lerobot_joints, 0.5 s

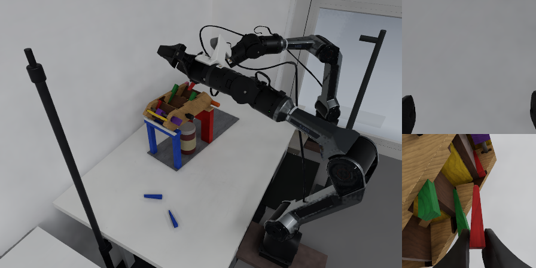R joints 42 103 -101 -15 37 -80, 424 32 305, 73 41 -55, 39 41 83, 9. L joints -13 64 -67 25 6 16, 373 227 468, 99 -14 5, -7 -72 -69, 88. Camera -27 787 775, 38 -68 -63, -87 -49 0
{"right_j1.pos": 41.5, "right_j2.pos": 103.3, "right_j3.pos": -101.1, "right_j4.pos": -15.4, "right_j5.pos": 36.5, "right_j6.pos": -80.4, "right_grip.pos": 10, "left_j1.pos": -12.5, "left_j2.pos": 64.0, "left_j3.pos": -67.4, "left_j4.pos": 25.5, "left_j5.pos": 5.9, "left_j6.pos": 16.0, "left_grip.pos": 100}

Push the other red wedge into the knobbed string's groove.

{"right_j1.pos": 43.0, "right_j2.pos": 104.4, "right_j3.pos": -101.7, "right_j4.pos": -21.5, "right_j5.pos": 35.3, "right_j6.pos": -82.3, "right_grip.pos": 0, "left_j1.pos": -13.5, "left_j2.pos": 63.7, "left_j3.pos": -69.2, "left_j4.pos": 23.4, "left_j5.pos": 8.0, "left_j6.pos": 16.1, "left_grip.pos": 100}
